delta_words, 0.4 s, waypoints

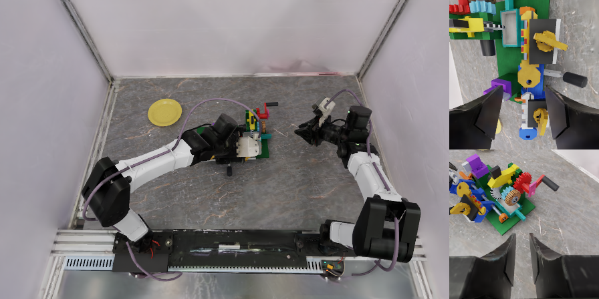R 228 776 501, -72 30 62, 65 1 76, 21. L -8 823 465, 49 76 43, 3 48 -88, 61. Camera 962, -3 88 48, 100 3 0

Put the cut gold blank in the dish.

R right 1 away 1 tipaway 0 close 1 L left 1 down 1 near 1 tipaway 0 open 1
